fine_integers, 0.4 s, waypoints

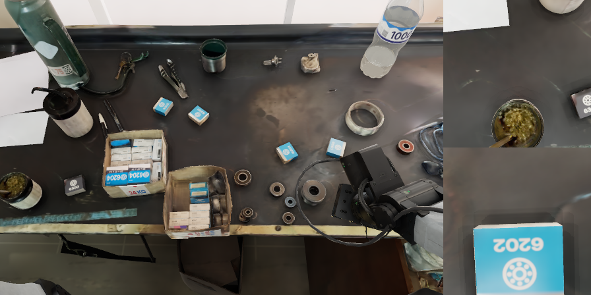R 225 -258 48, 34 -10 -93, -29 -96 -1, 55. L 273 479 309, 47 2 -88, 1 -100 -2, 98. Camera -3 0 708, 49 3 -87, 2 -100 -3
22465,-25794,4813,30084,-4539,5551,5488,27343,47876,30944,-30317,-131,-7518,9820

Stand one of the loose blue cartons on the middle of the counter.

23633,-26396,1737,30183,-4300,5208,5446,27345,47875,30948,-30317,-130,-7521,9820
